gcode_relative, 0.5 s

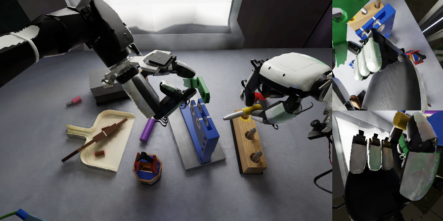R 414 -147 135, -9 79 -60, -97 -21 -13, 14, tips 47 91 67, 47 52 70, 23 73 8, 36 71 -7, 49 71 -22. L 477 -19 157, 51 -75 -41, -71 -10 -70, 20, tips 28 -96 75, 28 -48 77, 18 -73 13, 35 -70 1, 50 -70 -13. Camera 166 30 500, 57 2 -82, -2 -100 -4

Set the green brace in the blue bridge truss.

T1 G91 G1 X0.0 Y0.0 Z0.0 A0.0 B0.0 C0.0 S0.0
T2 G91 G1 X-4.9 Y0.4 Z-17.1 A-1.4 B7.1 C3.3 S0.0
